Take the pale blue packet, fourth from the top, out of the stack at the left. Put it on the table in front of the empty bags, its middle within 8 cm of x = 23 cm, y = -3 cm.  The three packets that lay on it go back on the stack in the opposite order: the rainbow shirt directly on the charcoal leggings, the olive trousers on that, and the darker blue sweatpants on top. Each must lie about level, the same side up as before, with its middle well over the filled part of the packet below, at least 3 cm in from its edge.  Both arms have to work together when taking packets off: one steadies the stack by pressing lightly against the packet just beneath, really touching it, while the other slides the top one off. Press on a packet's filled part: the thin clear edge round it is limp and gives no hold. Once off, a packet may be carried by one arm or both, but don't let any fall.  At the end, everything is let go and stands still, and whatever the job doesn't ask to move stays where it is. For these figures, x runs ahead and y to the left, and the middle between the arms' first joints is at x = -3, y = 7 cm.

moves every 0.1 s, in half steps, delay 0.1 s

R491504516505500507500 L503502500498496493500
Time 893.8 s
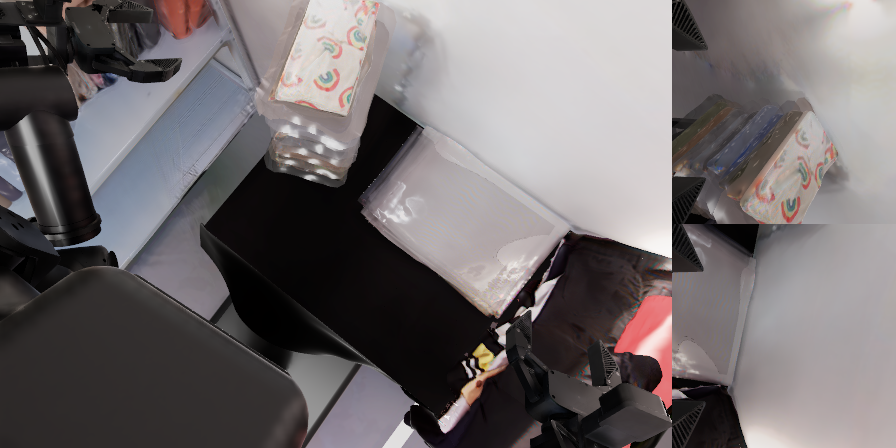C579 R591655247532559574592500461103e509644158 L434656364569559543553500415103e405649260

R483508533509498511500 L507504501494492486500
R463518571520496523486 L514512502486484471494e514504488
R448526599527496535486 L520514505482478460494e523506483
R439530618532496542478e491518564 L516524501478474456490
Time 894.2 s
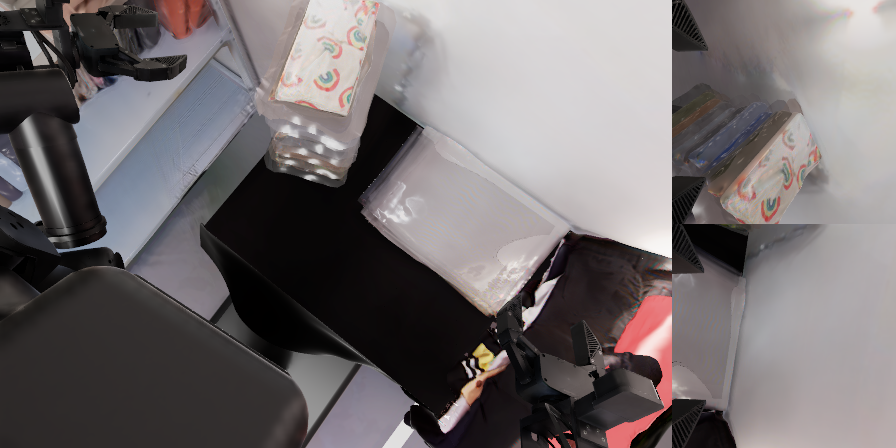C579 R586658256524555580592514463098e508646163 L437657365573551545558487420102e407650259

R440528623532496542484e503510535 L520522502479472451492
R444534616530496541480 L526518504479472449490
R442534615532496542486 L518526498475472453493
R439536615531494544480 L515532495474472455491
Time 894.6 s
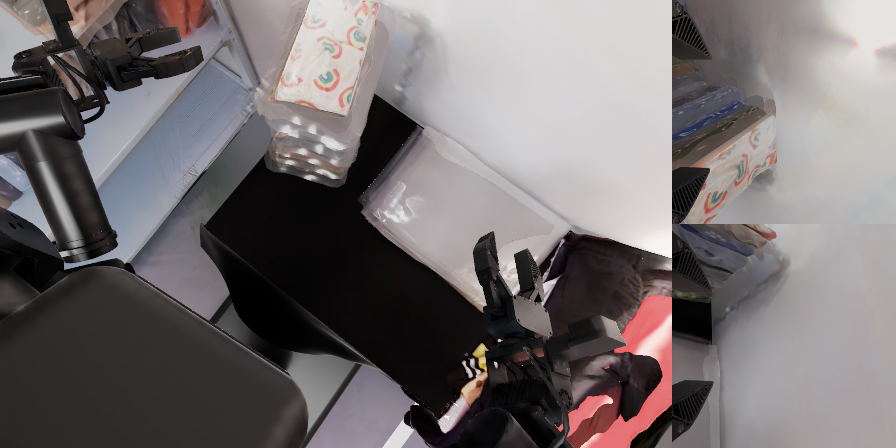C579 R573663281506539592583549474074e508648173 L443659366579530554562455436090e411650254

R439534618529494542486 L517536496474474455493
R438528622518498540480 L520540496468476455490
R434526621505500539485e534506549 L527542494464480457492e472490469
R433512625489500536479 L534534498465482458489
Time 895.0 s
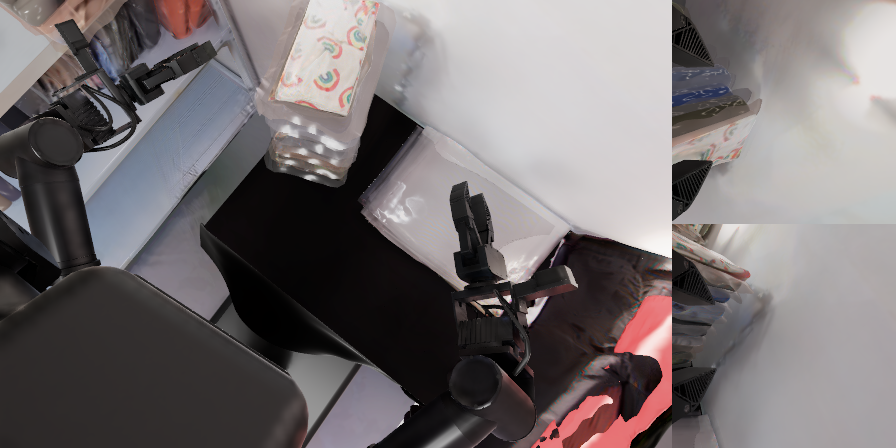C579 R561669305496523597565575485053e511650180 L448663367575515564550424458080e405649245

R434512624475500534485 L537540498464486459492
R434494629473502533479e557494589 L543534501462486458490
R433496628472502531485 L544534502461484457493e491496489
R433500625472500531479 L544530499465486461491e492496488
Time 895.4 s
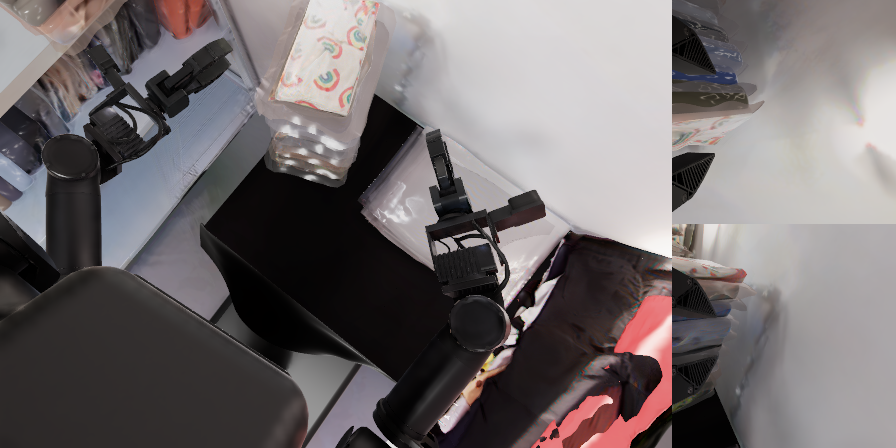C579 R549672329491539592542585469030e520649196 L455668368571508570526405485069e404648243

R431494629473500533486e565462610 L541536494469490466493
R437496621473500530485 L527522497479494478494
R443498613473500524491 L517514499489496488500e487496499
R460494580482500516488 L507502501497498494500e470494503
